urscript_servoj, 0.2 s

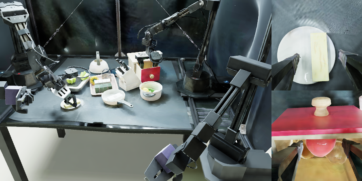R joints -22 -7 40 0 55 -136, 110 -206 65, 1 1 -100, -41 91 1, 58. L joints -47 16 24 36 58 -114, -192 150 29, 37 -34 -87, -70 -71 -2, 59. Camera -1017 -215 598, 86 6 -51, 7 -100 0
servoj([-0.3885, -0.1149, 0.6932, 0.0018, 0.9646, -2.3674]) # right
rq_move(8) # right
servoj([-0.8203, 0.2795, 0.4261, 0.6220, 1.0107, -1.9968]) # left
rq_move(2) # left

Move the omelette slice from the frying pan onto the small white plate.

servoj([-0.3909, -0.1264, 0.6777, 0.0010, 0.9925, -2.3666]) # right
rq_move(0) # right
servoj([-0.8203, 0.2646, 0.4198, 0.6153, 1.0255, -1.9844]) # left
rq_move(0) # left
